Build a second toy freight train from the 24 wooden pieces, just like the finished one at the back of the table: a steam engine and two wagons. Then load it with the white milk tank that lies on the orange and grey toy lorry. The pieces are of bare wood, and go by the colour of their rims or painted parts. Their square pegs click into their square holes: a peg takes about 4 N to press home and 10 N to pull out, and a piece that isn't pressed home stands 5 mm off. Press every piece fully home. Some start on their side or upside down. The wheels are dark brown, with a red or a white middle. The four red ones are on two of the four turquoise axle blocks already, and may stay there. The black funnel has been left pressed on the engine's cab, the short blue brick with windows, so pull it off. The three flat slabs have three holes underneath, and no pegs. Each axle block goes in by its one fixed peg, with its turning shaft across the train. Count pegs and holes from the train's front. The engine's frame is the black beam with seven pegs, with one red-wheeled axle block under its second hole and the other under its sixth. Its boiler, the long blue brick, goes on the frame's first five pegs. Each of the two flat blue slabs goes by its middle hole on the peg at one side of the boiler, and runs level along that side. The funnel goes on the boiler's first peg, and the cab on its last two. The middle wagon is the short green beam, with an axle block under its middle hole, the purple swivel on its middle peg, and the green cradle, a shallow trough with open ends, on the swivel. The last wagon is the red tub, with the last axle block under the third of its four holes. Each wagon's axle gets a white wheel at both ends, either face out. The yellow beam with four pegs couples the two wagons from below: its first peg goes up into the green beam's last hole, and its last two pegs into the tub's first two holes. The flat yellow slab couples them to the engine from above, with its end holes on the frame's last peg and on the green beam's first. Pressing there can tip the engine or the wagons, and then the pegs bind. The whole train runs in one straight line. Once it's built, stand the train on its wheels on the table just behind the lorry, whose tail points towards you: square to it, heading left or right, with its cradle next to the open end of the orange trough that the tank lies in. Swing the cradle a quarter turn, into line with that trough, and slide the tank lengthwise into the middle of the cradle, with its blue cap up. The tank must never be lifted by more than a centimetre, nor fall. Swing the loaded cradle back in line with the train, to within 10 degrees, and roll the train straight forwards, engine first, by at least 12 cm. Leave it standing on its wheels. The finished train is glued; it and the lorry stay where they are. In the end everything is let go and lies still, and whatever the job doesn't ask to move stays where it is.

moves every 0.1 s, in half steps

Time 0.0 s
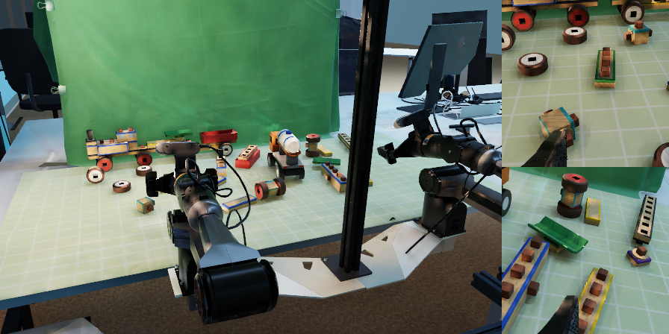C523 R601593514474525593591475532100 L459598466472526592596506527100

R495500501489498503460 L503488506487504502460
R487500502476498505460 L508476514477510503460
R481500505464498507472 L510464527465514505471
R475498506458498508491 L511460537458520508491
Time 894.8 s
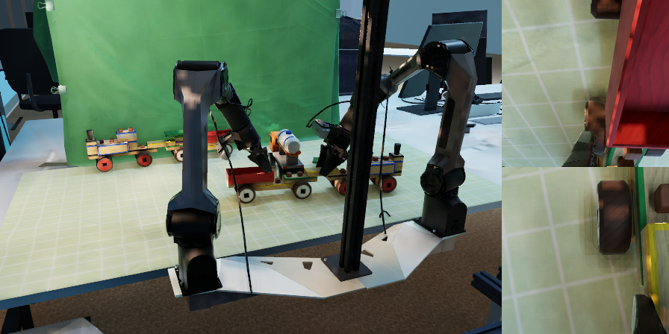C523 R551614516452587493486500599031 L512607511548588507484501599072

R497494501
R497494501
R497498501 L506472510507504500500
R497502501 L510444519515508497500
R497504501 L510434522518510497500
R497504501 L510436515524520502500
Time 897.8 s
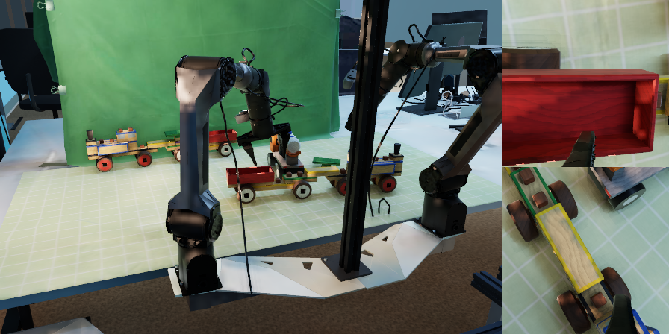C523 R571581523454584528535488593051 L514601509520595523597477512072

R497502501 L504504500520548521500
R496502500 L506504501520548521500
R496502500 L507502500520548521500
R497502501 L507502500518548520500
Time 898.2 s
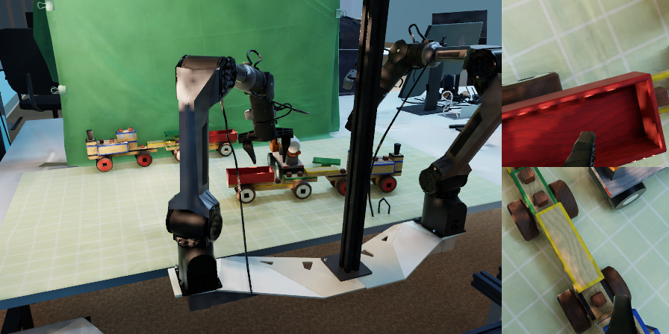C523 R571581523454584528535488593051 L514602508515595526598488486072

R496502500 L507502500517548522500
R496502500 L507502500517550522500
R497502501 L509500501517550522500
R496502500 L509500501517550522500
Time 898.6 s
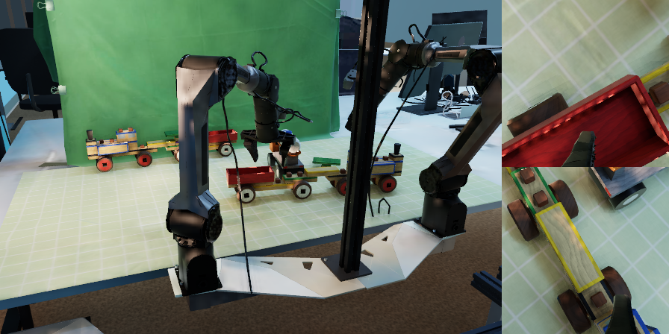C523 R571581523454584528535488593051 L515603508512595529592501461072

R496502500 L509498501517548522500
R497502501 L509498501517548522500
R496502500 L512498500517548522500
R496502500 L512498500517550522500
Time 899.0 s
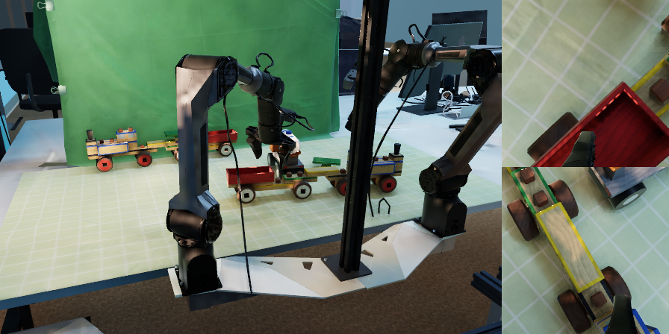C523 R571581523454584528535488593051 L515603508508594534578515439072

R496502500 L513498501517550522500
R497502501 L513498501517550522500
R496502500 L514498499516550521500
R497502501 L514496499516550521500
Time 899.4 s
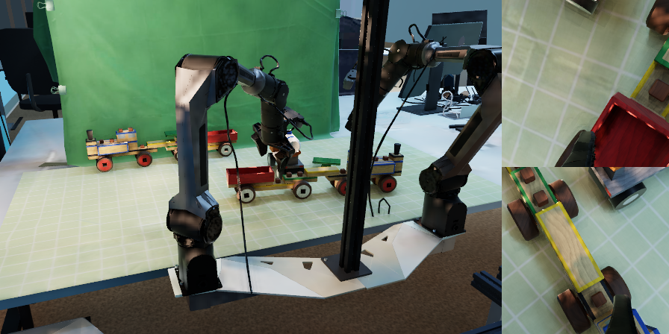C523 R571581523454584528535488593051 L517603508507592538557528423072

R497502501 L514496499515548522500
R497502501 L514496499516548523500
R496502500 L517496498516548523500
R497502501 L517496498515550522500
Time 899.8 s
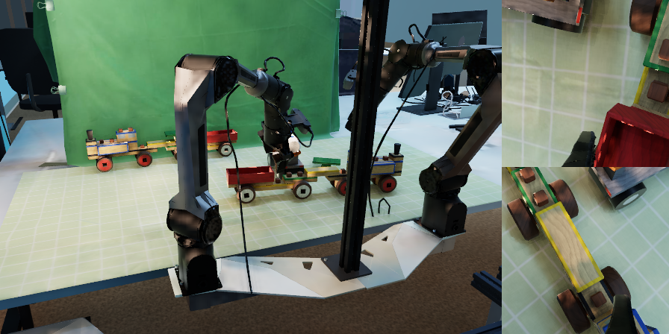C523 R571581523454584528534488593051 L518602507505590542532539414072

L517494498515550522500
R497502501 L517494498515550522500
R497502501 L518496497516548523500
L520496498516548523500
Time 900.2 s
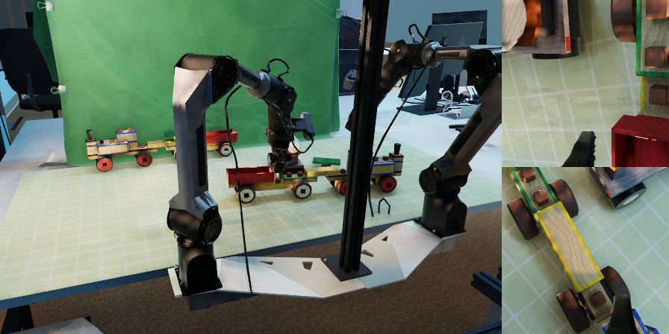C523 R571581523454584528534488593051 L520602507505588547504546412072

L521496496516548523500
L521494496515548522500
L522494494515548522500
L522494494514550524500
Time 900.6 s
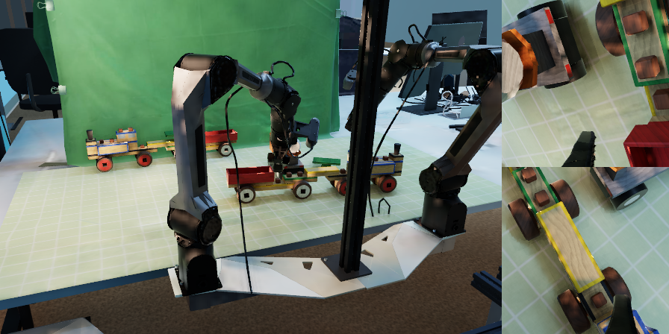C523 R571581523453584527534488593051 L522601507506586551476551417072

L522494494515548525500
L522494494515548525500
L523494493516548523500
L525494494515548522500
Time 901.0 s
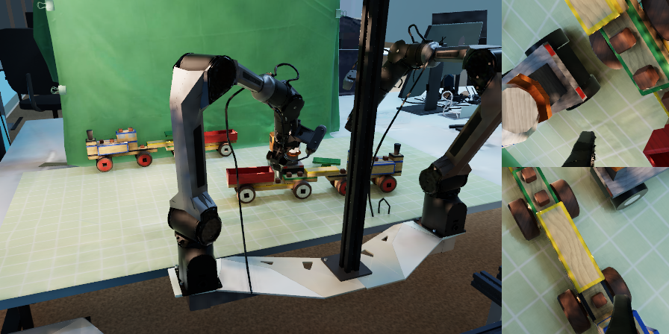C523 R571581523453584527534488593051 L525600506507583555450551430072

L526494492514548524500
L526494492515548525500
L525494489515548525500
L525494489515548525500
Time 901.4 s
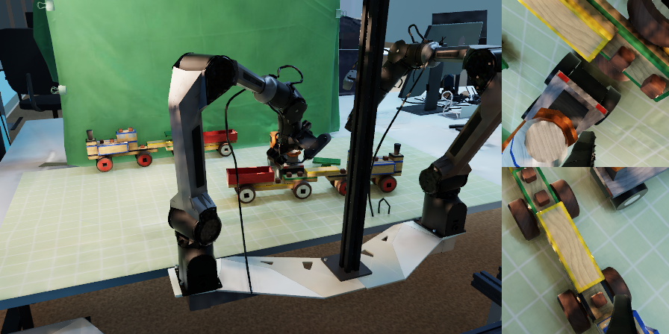C523 R571581523453584527534488593051 L528599505509581558428546448072

L525494489515548525500
L526496487515548525500
L519496490511536518500
L519498490512532516500
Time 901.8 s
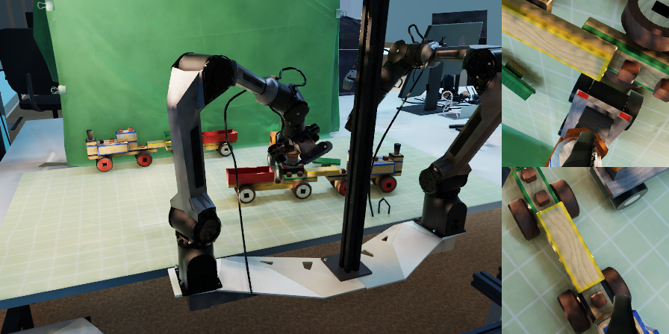C523 R571581523453584527534488593051 L530598504512578561414539468072

L519496490512534516500
L520498489512532516500
L520496489511534518500
L521496487512534519500
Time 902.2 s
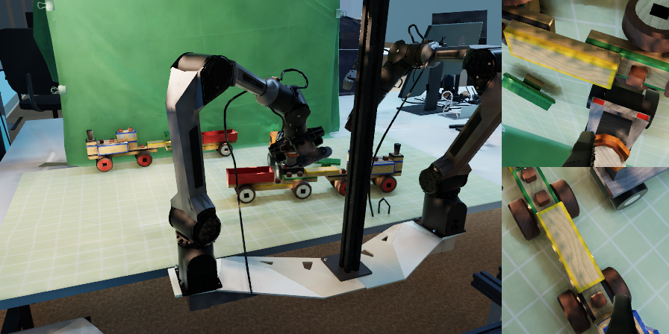C523 R571581523453584527534488593051 L533598503515576563407532483072

L518498489509526512500
L514500492506518506500
L509500496503510502500
L507500495502508501500
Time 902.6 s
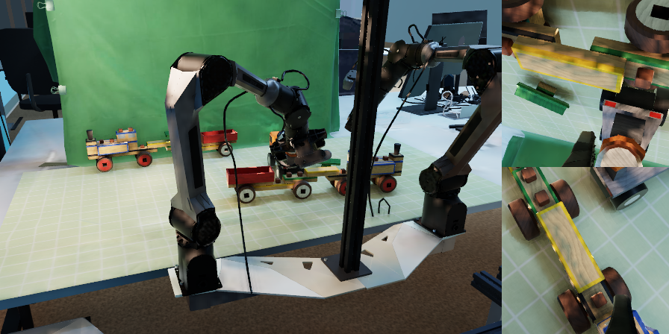C523 R571581523453584527534488593051 L534597502516576564404528491072

L507500495502506501500
L507500495
L507500495
L505500496
L505500496
L505500496
L505502496
L505502496
L505502496
L505502496
L505502496
L504500498
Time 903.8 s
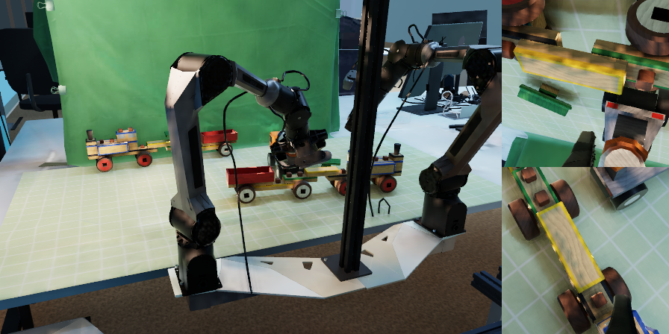C523 R571581523453584527534488593051 L534597502517575564404528492072

hold
hold
hold
hold
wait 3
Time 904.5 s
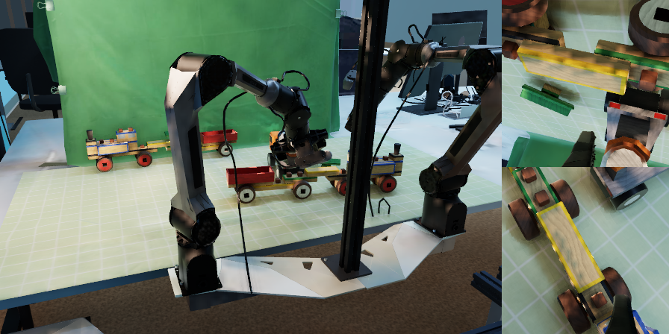C523 R571581523453584527534488593051 L535597502517575564404528493072

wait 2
R503510527498504499507
R506518557497508501507
R508520562497510501500
R513522570499512502500
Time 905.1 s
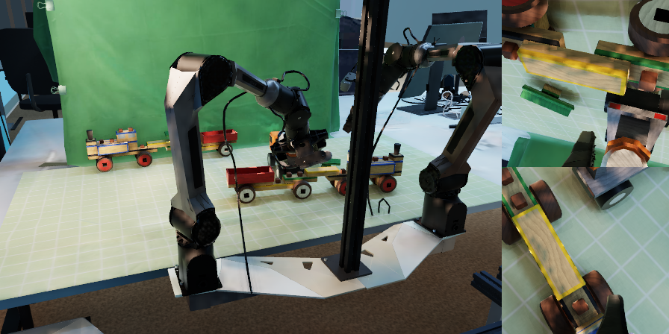C523 R571584529454585527536490593057 L535597502517575564404528493072

R517526575499512502500
R522530582497514501500
R517520558499510502500
R521522556499510502500
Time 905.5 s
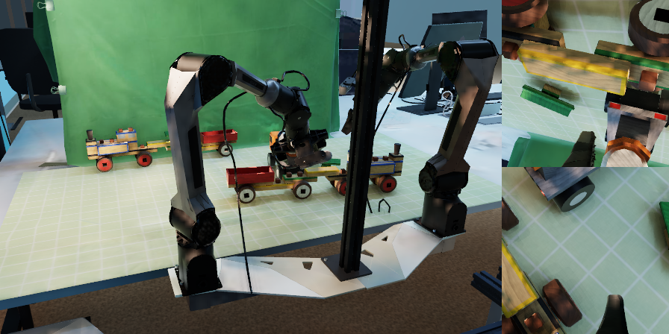C523 R574589541456585527543493590057 L535597502517575564404528493072

R526526559499510502500
R532534572499512502500
R524524554500508500500
R528526551500510500500
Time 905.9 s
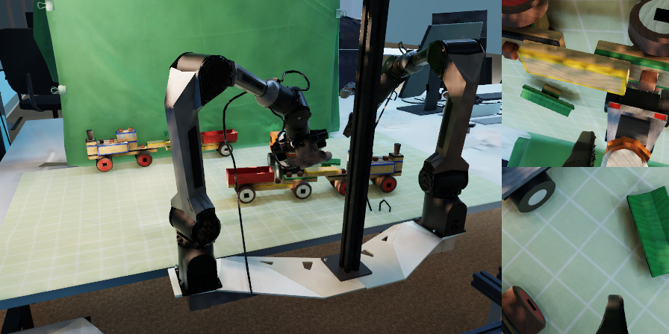C523 R578594550457586528548495588057 L535597502517575564404528493072

R533530554499510502500
R543538565499514502500
R533528547500510500500
R535528543500510500500
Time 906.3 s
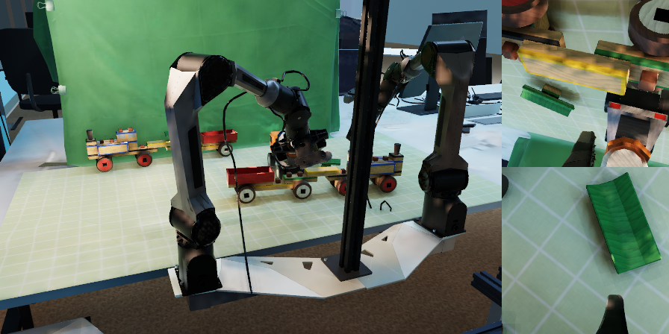C523 R583600559458586529553497585057 L535597502517575564404528493072

R540532546499510502500
R548542556499512502500
R536530542500510500500
R539532537500510500500
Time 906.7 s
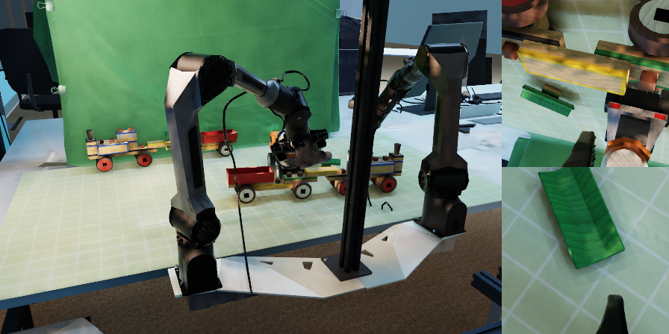C523 R589607566459586530558499582057 L535597502517575564404528493072

R543534537500510500500
R549538540500510500500
R543532534500510500500
R537526528500508500500
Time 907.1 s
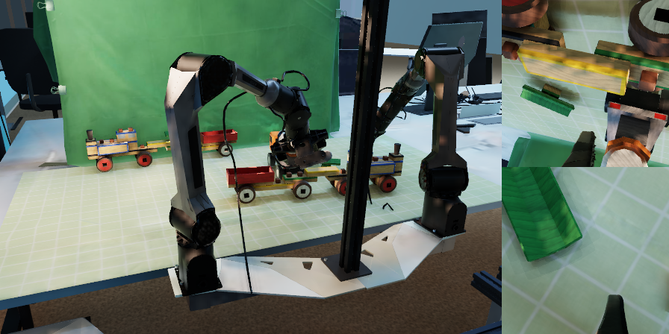C523 R596613571461587531562500578057 L535597502517575564404528493072

R531520523500508500500
R527518518502506501500
R524514514
R519510511502504501500
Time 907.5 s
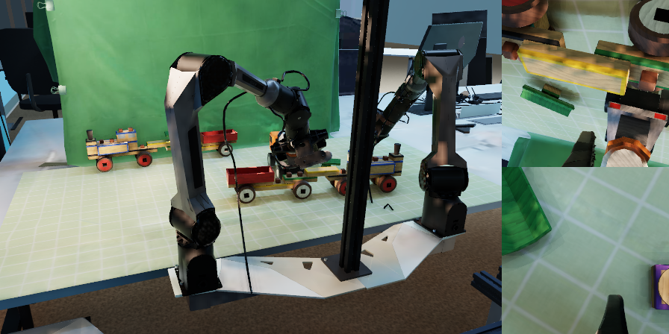C523 R599616574461586532564501577057 L535597502517575564404528493072

R517508510
R516508509
R517508510500504500500
R516508509
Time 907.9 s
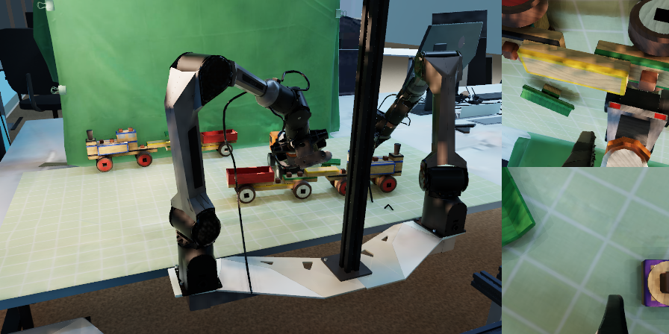C523 R601618575461586532565501576057 L535597502517575564404528493072

R512504507
R509500505
R505498503
R506496501
R504496500
R506498501
R504498500
R504496500
R504498500
R504498500
R504498500
R504498500
R504496500
R496512507
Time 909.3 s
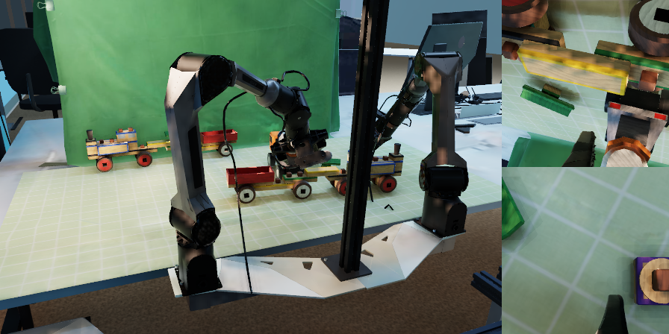C523 R602619576462586532566501575057 L535597502517575564404528493072

R488524512501502498500
R483532513
R482524511
R484520507500500500500
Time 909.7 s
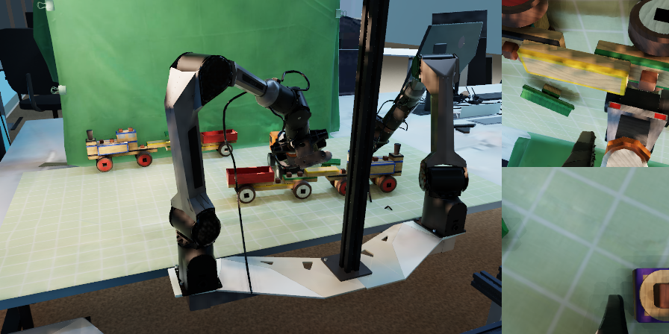C523 R601623578463587533567500574057 L535597502517575564404528493072

R485518505
R489518507
R489516507
R490512506
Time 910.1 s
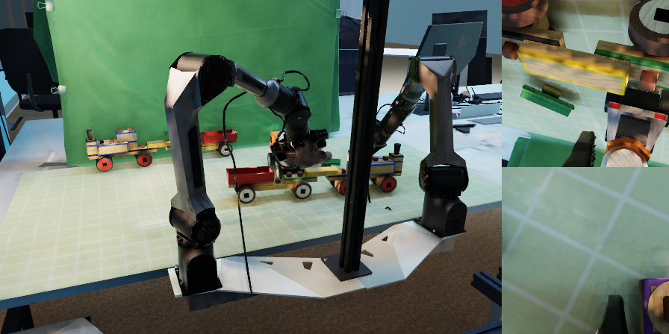C523 R600626579463587533567501574057 L535597502517575564404528493072

R490510506
R490512506
R491508504
R492504502
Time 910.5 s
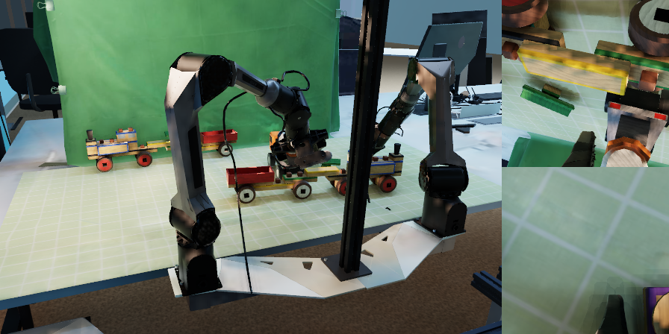C523 R599628579463587533567501574057 L535597502517575564404528493072

R495500501
R495500501
R495500501
R496500500
R496498500
R496498500
R496498500
R496498500
R496498500
R496498500
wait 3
R500498500500502500462
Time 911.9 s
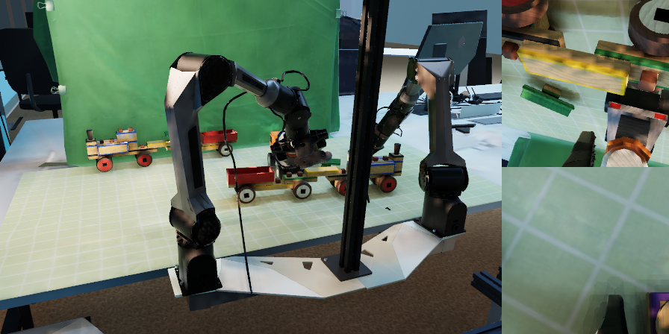C523 R598628579463587533567501574051 L535597502517575564404528493072

R500500500500502500462
R500500500500502500476
R500500500500500500490
R500500500500500500490
R500500500500500500490
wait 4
R499482497 L477496519501492498500
R499462497 L453492537503482499500
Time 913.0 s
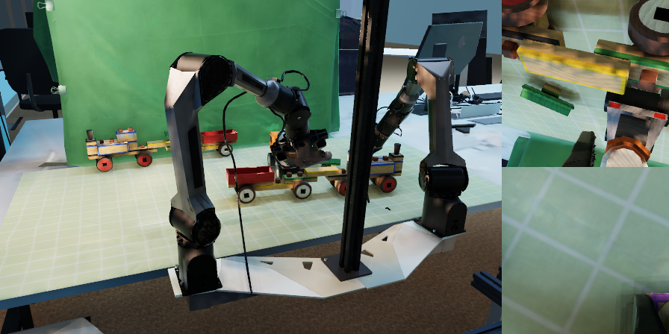C523 R598628580463587534568500574030 L533597502517575564404528492072

R498454496 L443490546503478499500
R486450485500496500490 L432486549503476499500
R472452472499492502490 L427482550504474498500
R462454462499488502490 L421478551504472498500
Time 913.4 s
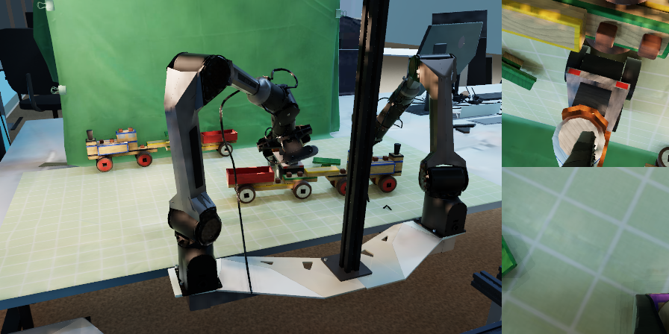C523 R596620580463586535567499574030 L523596510509574566406528481072

R471470467497490501490 L446482538504480498500
R465476452496488500490 L446482533503480499500
R456478440496486500490 L436482534503478499500
R447472428496482500490 L424478539503474499500
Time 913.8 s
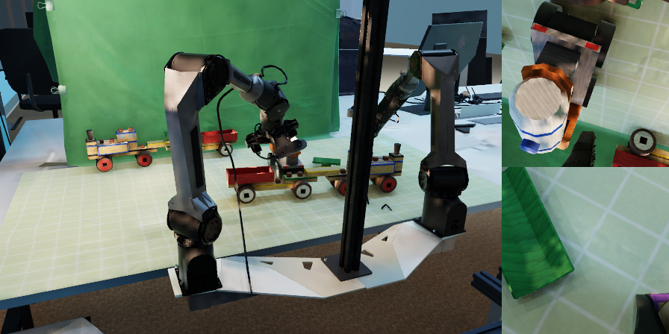C523 R590615574460585533563499578030 L514594515503573568409530472072

R457478443497486501490 L436482530503478499500
R458478441498484499490 L436482527503478499500
R457480435498484499490 L428482525503474499500
R451476425498482499490 L418480529503472499500
